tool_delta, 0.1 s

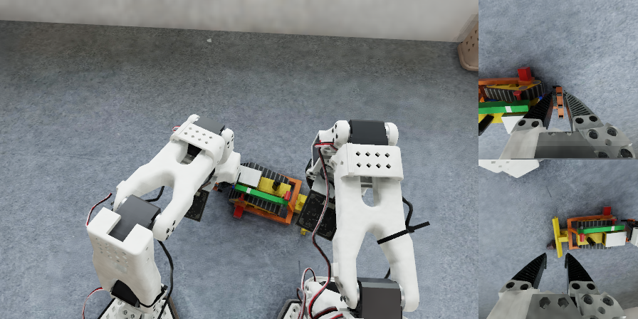R 116 443 167, 1 100 5, -89 -1 46, 16. L -30 523 203, 0 100 0, -95 0 31, 7. Camera 553, 3 91 41, 100 -3 0

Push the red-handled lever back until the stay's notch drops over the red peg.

R500500500500500500501 L500483500500500501493
